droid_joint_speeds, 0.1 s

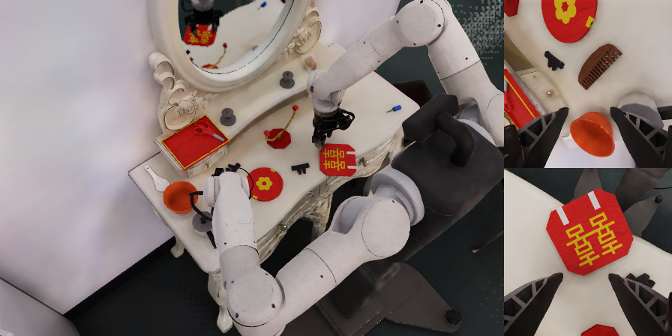R joints 33 -86 -65 -97 -8 -39 18, 363 -90 198, -13 -5 -99, -35 94 0, 63. L joints 143 1 -126 -117 20 -3 -47, 407 327 240, 44 -11 -89, -70 58 -42, 58. Camera -124 614 1357, 41 -33 -85, -63 -77 0

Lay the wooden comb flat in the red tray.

[0.00, 0.00, 0.00, 0.00, 0.00, 0.00, 0.00, 0.23, 0.11, 0.82, 0.08, 0.16, 0.12, -0.55, 0.00, 0.30]
